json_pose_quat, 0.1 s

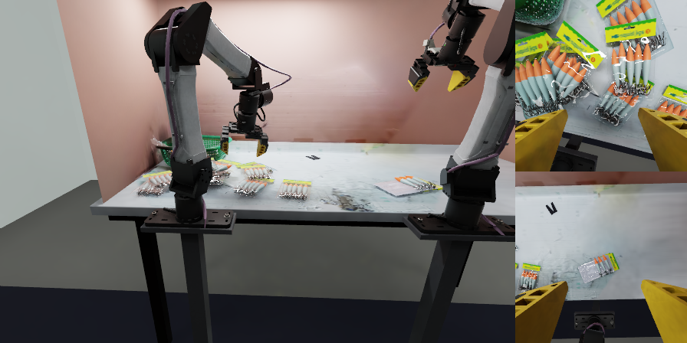R 281 -357 318, 46 -1 -89, 0 -100 2, 94. L 263 211 118, 22 15 -96, 18 -98 -11, 93. Camera -519 126 329, 94 4 -33, 5 -100 0
{"right": {"position": [0.281, -0.357, 0.318], "rotation": [0.007, 0.972, 0.002, 0.236], "gripper": 0.094}, "left": {"position": [0.263, 0.211, 0.118], "rotation": [0.065, -0.988, -0.081, -0.117], "gripper": 0.093}}

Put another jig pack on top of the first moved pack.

{"left": {"position": [0.266, 0.256, 0.125], "rotation": [0.084, -0.986, -0.093, -0.112], "gripper": 0.094}}
